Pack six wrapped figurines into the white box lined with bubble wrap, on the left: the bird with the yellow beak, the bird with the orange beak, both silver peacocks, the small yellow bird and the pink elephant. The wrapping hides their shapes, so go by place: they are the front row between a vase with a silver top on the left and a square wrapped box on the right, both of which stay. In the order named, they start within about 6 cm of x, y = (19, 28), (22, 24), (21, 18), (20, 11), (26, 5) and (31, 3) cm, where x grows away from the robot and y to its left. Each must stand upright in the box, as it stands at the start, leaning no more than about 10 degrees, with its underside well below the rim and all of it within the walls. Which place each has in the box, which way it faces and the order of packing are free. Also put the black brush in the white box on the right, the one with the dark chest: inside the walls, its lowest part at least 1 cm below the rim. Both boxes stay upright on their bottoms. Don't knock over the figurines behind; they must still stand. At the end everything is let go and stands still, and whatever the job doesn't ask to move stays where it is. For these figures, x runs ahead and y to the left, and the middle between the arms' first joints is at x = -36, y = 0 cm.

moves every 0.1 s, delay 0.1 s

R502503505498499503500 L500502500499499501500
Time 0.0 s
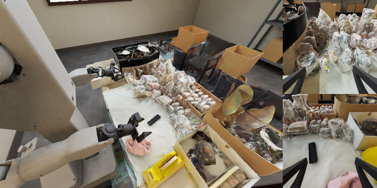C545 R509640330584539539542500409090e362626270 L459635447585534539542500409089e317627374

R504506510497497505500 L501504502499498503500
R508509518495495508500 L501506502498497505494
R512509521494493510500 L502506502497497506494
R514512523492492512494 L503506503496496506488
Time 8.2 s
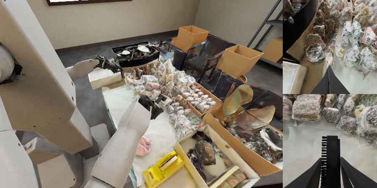C545 R525644355541584535562503421035e462597235 L460630451563564545559498420001e328632398

R514493468 L495512493500499500524e487496505
R515493462499502500500e506464470 L495513494500499500514e486495510
R511495465e506464473 L495512497501500501508
R513492465 L495512499502499501509
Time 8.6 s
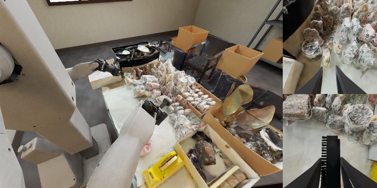C545 R529643344541585534561503421035e462589227 L459634447563564545560497420025e324631397

R518487465499501498500 L496514497501499501508
R515490468 L496515496501499501505
R508495478 L496510499e492496507
R506497483 L497508499e493497509
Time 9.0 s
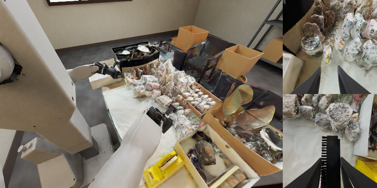C545 R535639332542584533560502420035e462579218 L457639446561564547562498421032e321630398

R505498484e501481490 L498507500
R504498485e502481490 L498508500
R506497485499501499500 L499507499
R509492488 L499505500
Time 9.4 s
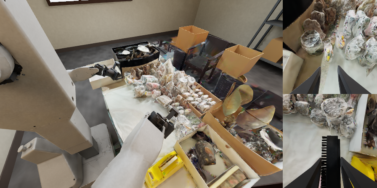C545 R535639326541585534561502420035e462573215 L456642446561564547562499422032e319629399

R505495492 L499504501
R503498493 L499503501
R503499494 L499503500
R503498493 L499503500
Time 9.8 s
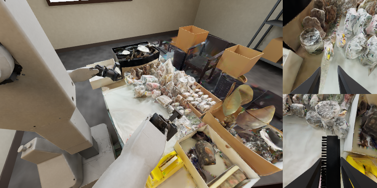C545 R537638323542584533560501420035e461570213 L456644446561564547562499422032e318629399

R503498493e502489496 L499503500
R502499495e502491498
R503497498
R503496501
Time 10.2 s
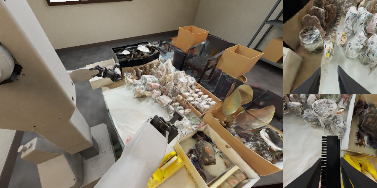C545 R538638321542585532560501420035e462567211 L456645445561564547562499422032e318628399

hold
hold
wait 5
R508500493 L502505502
R517500486500502500500 L505510504
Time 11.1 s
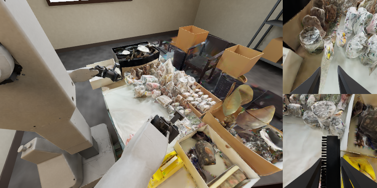C545 R539637321543584533560501420035e462567211 L456645446561564547562499422032e318628400

R526501478499503500500 L506512505500499500505
R531499473499503499500 L506509505500499500505
R530498474499503499500 L506505504
R530498474499503499500 L506505503
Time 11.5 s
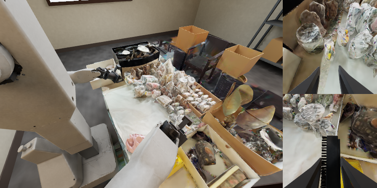C545 R548638314543584532557502418035e462565211 L457650447560564548563499422035e319629400

R529499475499503500500 L506505503
R530500474499503500500 L506504504
R520499483 L505501503
R520498483500502499500 L504501503
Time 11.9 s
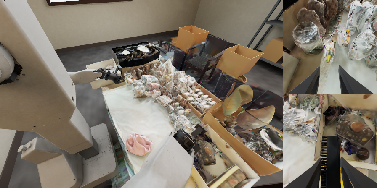C545 R559638304545584530554501416035e463564211 L459652448560564548563499422036e320629401

R522500481500502500500 L505502503
R530500474 L505503504
R522499481 L504501503
R520498484499502500500 L504500503
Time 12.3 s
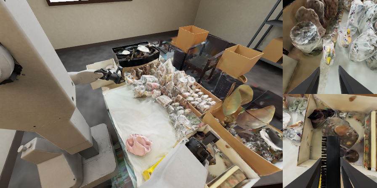C545 R568638296546584529552501415035e464564212 L460654449560564548563499422036e321629401

R522499482500502500500 L504501503
R529500477500503500500 L505502504
R520500482499503499500 L504501503
R519499484500502500500 L504501503
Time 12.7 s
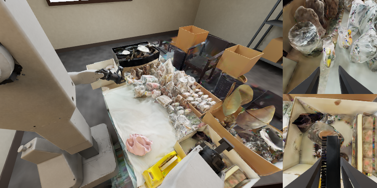C545 R577638288547584527549500413035e465565213 L461655450560564548563499422036e322630402

R522500483500502500500e508498506 L505501503
R530501476499503500500e511500509 L506502504
R521497483 L504500503
R522496485500502499500 L504500503
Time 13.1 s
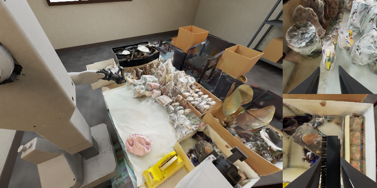C545 R585639281547585525547500412035e468565215 L462656451560564548563499422036e323630403

R523502484500502500500 L505501503e503500508
R528506478500503500500 L505502504e504500508
R525515480 L506502505
R521524484500502500500 L506503505
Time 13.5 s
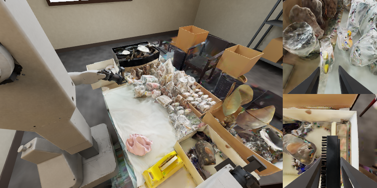C545 R595639273549584524545500411035e471566219 L463657451561564547562499422036e324630405

R513521493 L505502504
R505524500 L505501505
R503527503 L506502505
R504532500 L507504505
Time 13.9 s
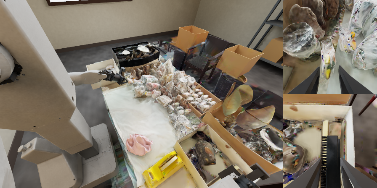C545 R599646270548584524543500410035e473570224 L464658452560564548563500422036e325630405

R501535501 L507504505
R499522504500500501514 L505502504500500500494
R498509503500500501514 L503499502500500500494
R498503502500500500511 L502498501500500500488
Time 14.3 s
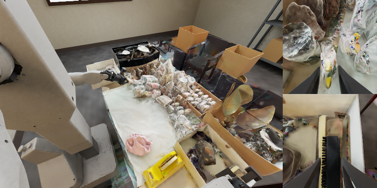C545 R601657271549584524543501410043e475575229 L466660454560564548563500422032e327631406

R499502498 L502498500500500499488
R499502497 L502498500500500499488
R498502497 L502498500500500500488
R498502498 L502499500500500500494
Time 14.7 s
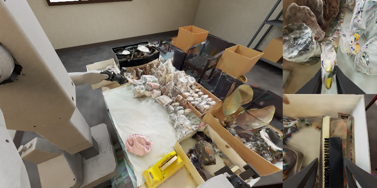C545 R601657272549584524544501410048e475576229 L466660454560564548563500422024e327631406

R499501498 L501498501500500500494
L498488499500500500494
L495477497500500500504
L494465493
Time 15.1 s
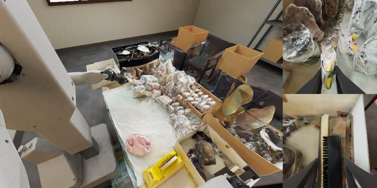C545 R600657271549584524543501410048e475576229 L466658453560565547562500421023e327631406

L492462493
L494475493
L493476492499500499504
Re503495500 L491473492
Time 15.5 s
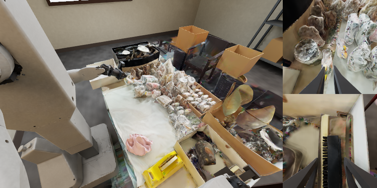C545 R600657271549584524543501410048e475575229 L464645452561563548562500421016e327631405

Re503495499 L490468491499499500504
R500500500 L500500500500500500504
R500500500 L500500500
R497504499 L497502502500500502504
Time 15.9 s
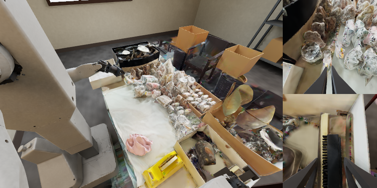C545 R600658271549584524543501410049e475575229 L463636451562562548563498422008e327631403

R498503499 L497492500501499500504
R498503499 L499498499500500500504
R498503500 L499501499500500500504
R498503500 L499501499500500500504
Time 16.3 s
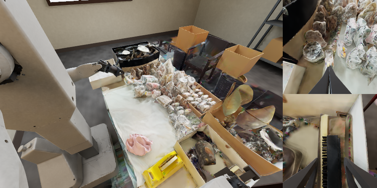C545 R600657271549584524543501410049e475575229 L462637451560563549563500422000e327631403

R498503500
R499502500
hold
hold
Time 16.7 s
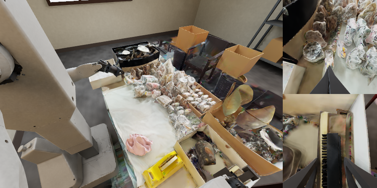C545 R600658271549584524543500410049e475575229 L462637451560563549563500422000e327631403

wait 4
R496489499 L498502498499499500517
R492477498 L496504496499499500517
R486468495 L496506495499499500525
R485464490 L496506496500499500514
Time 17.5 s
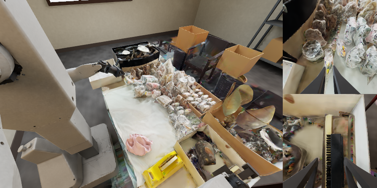C545 R598653272549584525544501410049e474572225 L461638450560564548563500422017e326631402

R483470490 L497505497500498500508
R477476494500499499500 L497506497500498500510
R471479497500499498500 L497508496499499500510
R468483499501498498500 L497510497499499500506
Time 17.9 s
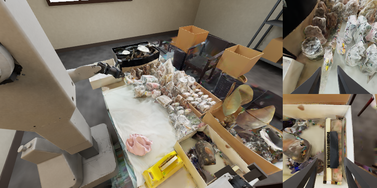C545 R591640270551583525543500410049e468563215 L460640449560563549564499423033e325631401

R466487497501499497500 L496511498500499501506
R465489497501499496500 L497511498500499501506
R466491497501498496500 L497511497
R477496498 L498508499
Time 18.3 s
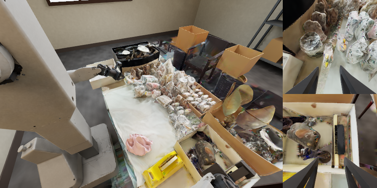C545 R579634271555579528545501411049e460554206 L459643448559564550565500424040e323630399

R481498498500499499500 L498507499e499501490
R483497498500500498500 L498506499e500501489
R480498503 L498507498499498500500
R483500501500499499500 L498506499
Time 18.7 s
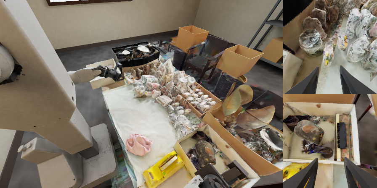C545 R572631271557577529546500411049e456547201 L458646447558564550565500424040e323630397

R488499499 L500504500
R490499497 L499504500
R491499498500500499500 L499504500
R491499500 L499503500
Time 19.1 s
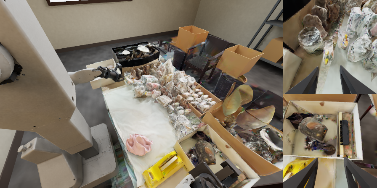C545 R568630271558576530546500411049e454543200 L458647447558564550566499425040e322630396

R490501501501499500500 L499503500
R492501500 L499503500
R495501499 L499503500
R497501500
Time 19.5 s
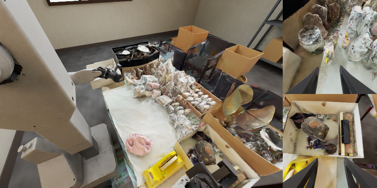C545 R565630271559575531546500411049e453541199 L458648447557564551566499425040e322630396

R498502500
R498502501
R498502500
R498502500
R498501500
hold
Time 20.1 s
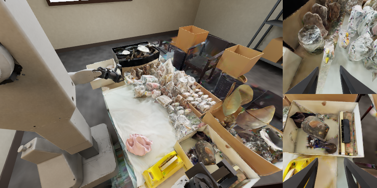C545 R565630271559575531546500411049e452541198 L458648447557564551566500425040e322630396

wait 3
L504509503
L507518506
L509521508
L511515510
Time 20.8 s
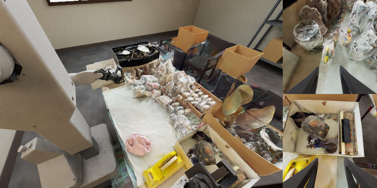C545 R564630271559575531547500411049e452541198 L459654448557565550567499425040e323630396

L512509511
L511507510
L510507509
L510507509
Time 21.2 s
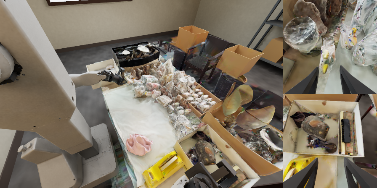C545 R564630271559575531547500411049e452541198 L462658450557565550567499425040e326631398

L511507509
L511506509
L511506509
L509505509
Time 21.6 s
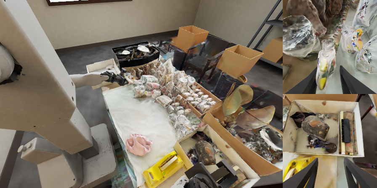C545 R564630271559575531547500411049e452541198 L466663453557565550567499425040e329632400

L507503507
L504500504501500499491
L503498502500500499491
L502498501500500500482
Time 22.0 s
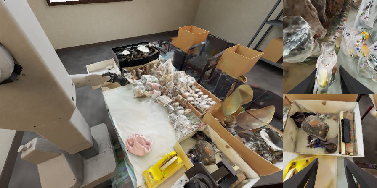C545 R564630271559575531547500411049e452541198 L467664455557565551567499425035e331632401

L501498501500500500482
L502498501500500500491
L501498501500500500491
L501495499500500500491
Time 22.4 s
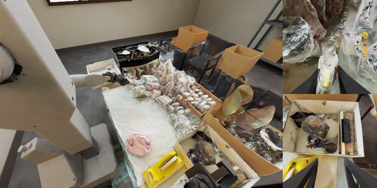C545 R564630271559575531547500411049e452541198 L468664455557565551567499425032e331632401

L501492497
L501490495
L500488495
L500491496
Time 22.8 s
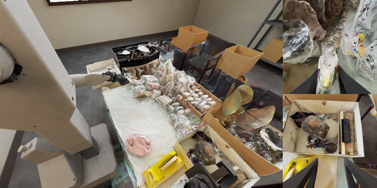C545 R564630271559575531547500411049e452541198 L468662455557565550566500425032e331633401

L500496497
L500499498
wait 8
L498489497
L496477494
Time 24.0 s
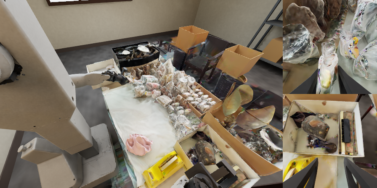C545 R564630271559575531547500411049e452541198 L468660454557564550566500425032e331633401

L495466490500502499490
L493462491
L490459492501503499490
L489457491500504499490
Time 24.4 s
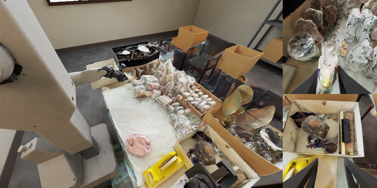C545 R564630271559575531547500411049e452541198 L465647450559564549564499424032e329632399

L482457492500507500490
L475459495501509500490
L467474501502510500490
L463490505501510500490
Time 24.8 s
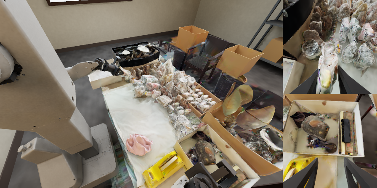C545 R564630271559575531547500411049e452541198 L458631447564564543557498418032e322629402

L460499507501510502490e437458555
L461502511501509502490e438450561
L462499514501511501490e438441563
L457497521502511501490e436432559
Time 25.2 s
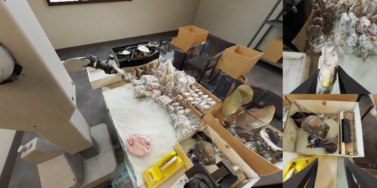C545 R564630271559575531547500411049e452541198 L447630448567565536549498413032e306621412

L464501516502509502490e450442548
L467503518501507502490e457445539
L470502525501506501490e465452528
L473502529501504501490e472462516
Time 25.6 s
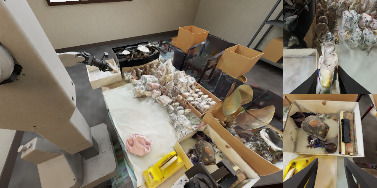C545 R564630271559575531547500411049e452541198 L435629456571563530540498409032e289602428

L481505519
L486507515
L490504513
L491500519
